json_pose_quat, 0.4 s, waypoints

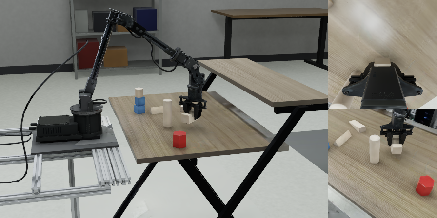R 339 13 44, 1 0 -100, 68 -73 1, 30. Camera -15 -1299 494, 18 93 -30, 98 -19 0
{"arm": {"position": [0.339, 0.013, 0.044], "rotation": [0.001, 0.931, 0.366, 0.004], "gripper": 0.030}}

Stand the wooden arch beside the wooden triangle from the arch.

{"arm": {"position": [0.349, 0.066, 0.046], "rotation": [-0.001, 0.973, 0.230, 0.005], "gripper": 0.000}}
